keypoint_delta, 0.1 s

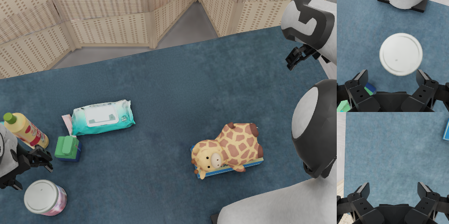R 408 805 511, 0 100 0, -90 0 -43, 85. L -374 875 174, 21 94 -26, -84 4 -54, 85. Camera 1012, 0 92 39, 100 0 0

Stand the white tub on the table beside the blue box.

R500500500500500500499500500 L489506505485495491497503489
